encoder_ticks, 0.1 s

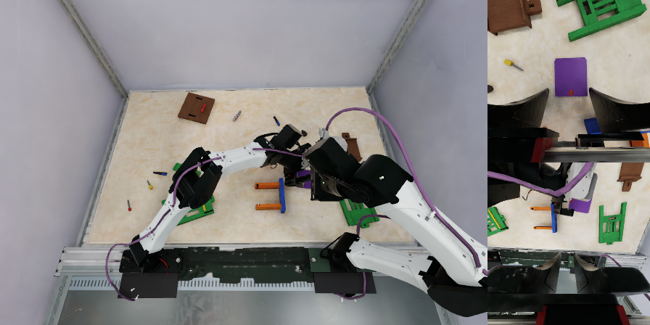R joints 46 56 69 -79 19 41, 150 -205 227, 49 5 -87, 2 -100 -5, 26. L joints -53 141 111 -19 32 35, 299 -215 31, -10 -77 -63, -99 15 -3, 87. Camera -108 -19 862, 48 3 -88, 0 -100 -3
2571,2689,2836,1152,2269,2517,26,1440,3651,3310,1827,2411,2444,87

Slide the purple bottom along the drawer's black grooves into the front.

2571,2689,2836,1152,2269,2517,27,1444,3652,3287,1835,2418,2444,88
